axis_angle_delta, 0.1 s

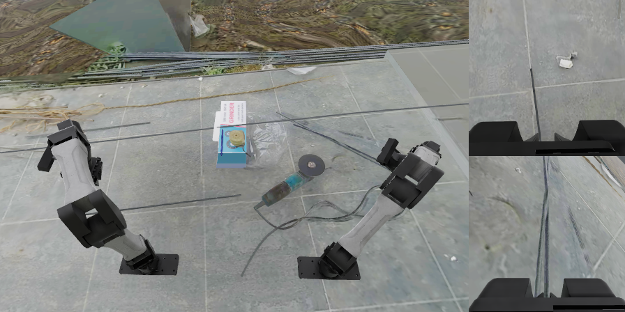R 431 -592 21, 65 44 -61, 75 -48 45, 7. L 225 479 181, 0 40 -92, 100 2 1, 22. Camera -198 -22 946, 57 4 -82, 3 -100 -3

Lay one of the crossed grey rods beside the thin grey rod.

right position: -0.4 1.5 -0.6; rotation: 0.95 0.31 0.10 4.8; gripper: 0.0
left position: -0.3 0.5 0.9; rotation: 0.82 0.20 -0.54 1.8; gripper: 2.2
